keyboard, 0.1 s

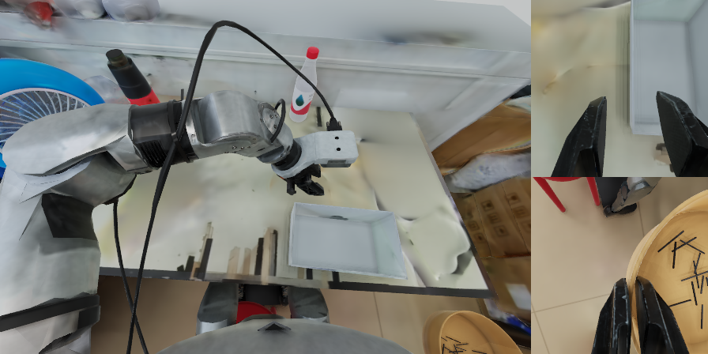R 360 413 -194, -30 93 20, 26 -12 96, 4. L 114 307 153, 66 75 -5, -8 0 -100, 33. Camera 473, 4 88 47, 100 -4 0

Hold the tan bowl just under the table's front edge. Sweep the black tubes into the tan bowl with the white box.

R> d5 f2 w9 l1 x2
